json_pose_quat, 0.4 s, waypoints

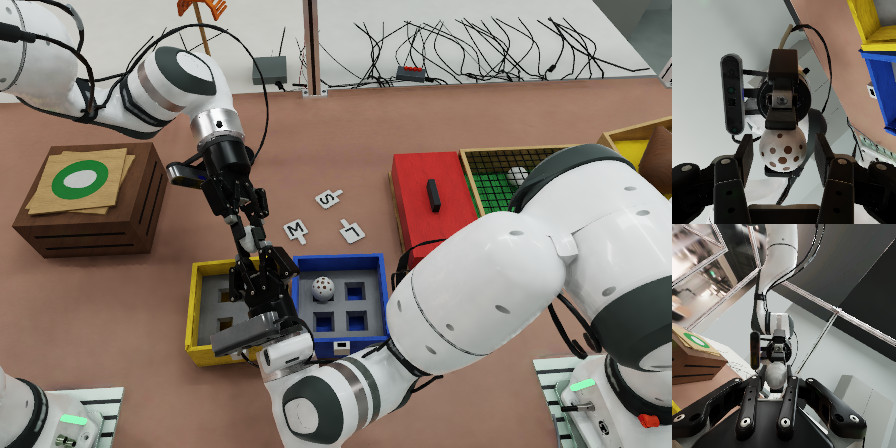R 227 127 278, 89 27 36, 1 -81 59, 37. L 235 126 279, -90 -28 -33, 43 -51 -75, 51. Camera -195 7 869, 60 -4 -80, -7 -100 0
{"right": {"position": [0.227, 0.127, 0.278], "rotation": [0.157, 0.499, 0.265, 0.810], "gripper": 0.037}, "left": {"position": [0.235, 0.126, 0.279], "rotation": [0.174, -0.670, -0.465, 0.552], "gripper": 0.051}}

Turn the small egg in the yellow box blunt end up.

{"right": {"gripper": 0.036}, "left": {"position": [0.234, 0.126, 0.281], "rotation": [0.167, -0.677, -0.458, 0.552]}}
